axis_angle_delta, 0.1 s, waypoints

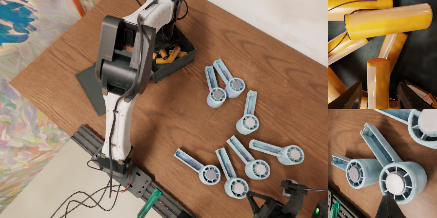R 169 -87 103, 22 65 -73, 25 -76 -60, 0. L 428 418 50, 10 17 -98, 87 -50 0, 36. Camera 57 118 704, 26 21 -94, 61 -79 -1

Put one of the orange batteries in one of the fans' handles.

right position: 0.1 -0.1 0.0; rotation: 0.63 0.74 0.22 0.1
left position: -0.2 -0.1 -1.4; rotation: -0.04 0.39 -0.92 1.4; gripper: 3.4
